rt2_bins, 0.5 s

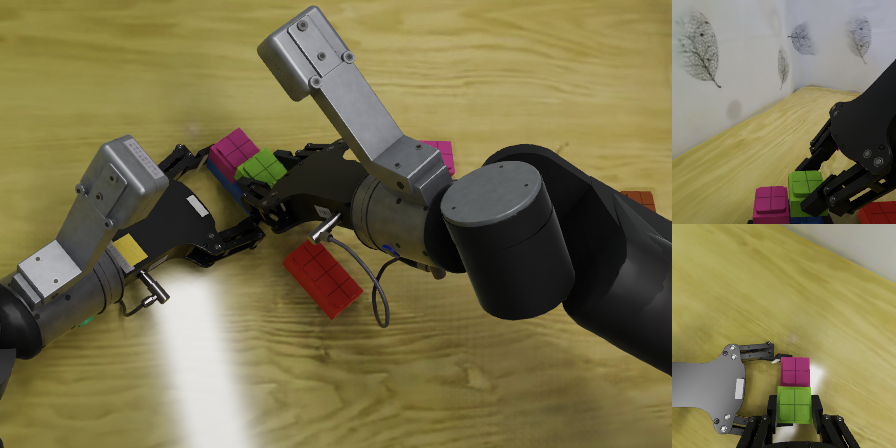R 448 77 65, 49 39 -78, 62 -79 0, 31. L 457 102 19, 59 -76 -27, -79 -61 0, 64. Camera 152 199 713, 35 -24 -90, -8 -97 23

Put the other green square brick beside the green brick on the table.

0 126 105 130 127 127 113 255 128 128 127 128 128 128 43
